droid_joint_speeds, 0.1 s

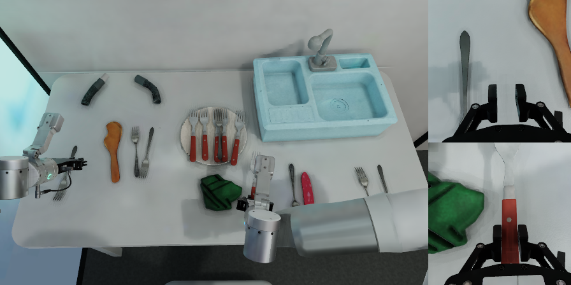R joints 96 30 -117 -125 142 -21 -76, 373 -90 73, 52 -6 -85, -11 -99 0, 16. L joints -78 79 92 -99 -104 42 21, 476 408 72, 52 -3 -85, -5 -100 0, 18. Camera 145 8 851, 45 1 -89, 2 -100 0

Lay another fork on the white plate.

[0.00, 0.00, 0.00, 0.00, 0.00, 0.00, 0.00, 1.00, 0.00, 0.15, 0.01, 0.15, 0.25, 0.04, -0.35, 0.74]
